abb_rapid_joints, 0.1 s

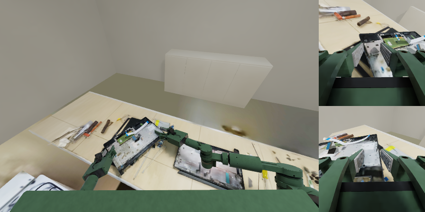R joints 135 -74 1 80 -26 -20 -89, 581 14 69, 61 70 -38, 70 -70 -15, 44. L joints -35 -117 140 -131 82 46 -52, 432 323 75, 81 17 -56, 36 -90 23, 44. Torso joints 265. Base. Camera 111 2 724, 75 1 -67, 0 -100 -1
T_ROB_R: MoveAbsJ [134.9,-73.8,1.0,79.5,-25.7,-20.1,-89.4], vmax, fine, tool0;
T_ROB_R: g_MoveTo 44.0;
T_ROB_L: MoveAbsJ [-34.8,-116.8,140.1,-131.2,82.1,45.6,-52.3], vmax, fine, tool0;
T_ROB_L: g_MoveTo 43.9;
Set_torso [264.7];
Set_base [0.0,0.0,0.0];

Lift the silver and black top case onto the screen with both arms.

T_ROB_R: MoveAbsJ [137.7,-78.8,0.8,71.2,-23.2,-13.8,-90.4], vmax, fine, tool0;
T_ROB_R: g_MoveTo 41.8;
T_ROB_L: MoveAbsJ [-34.6,-119.0,138.9,-130.7,85.2,46.0,-55.2], vmax, fine, tool0;
T_ROB_L: g_MoveTo 42.1;
